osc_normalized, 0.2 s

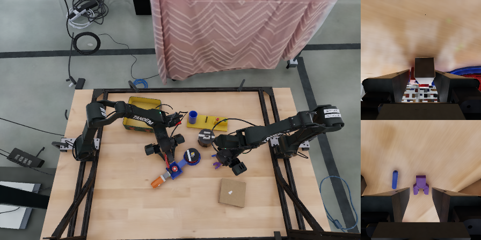R -42 -172 33, -18 34 -92, -88 -47 0, 33. L -15 79 15, -68 -25 -69, 34 -94 0, 40. Camera -299 27 1019, 43 -1 -90, -2 -100 0

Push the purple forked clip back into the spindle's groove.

[-0.004, 0.002, -0.029, 0.000, 0.000, 0.000, 0.16, 0.000, 0.000, 0.000, 0.000, 0.000, 0.000, 1.00]
